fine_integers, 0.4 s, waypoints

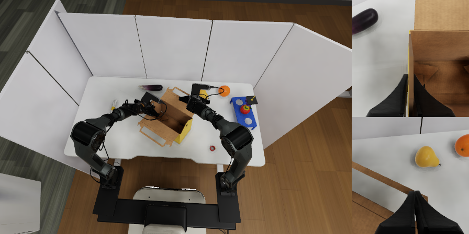R 417 -120 194, 64 -8 -76, -11 -99 1, 0. L 375 118 147, 52 -33 -78, -54 -84 0, 2. Camera -153 -38 1067, 46 2 -89, 5 -100 1
41717,-12029,19392,29037,-1497,10613,0,37500,11791,14687,26924,-7866,9375,236

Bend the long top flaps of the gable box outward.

42330,-12241,16771,29224,-1475,10832,0,37500,11799,14702,26937,-7857,9374,0
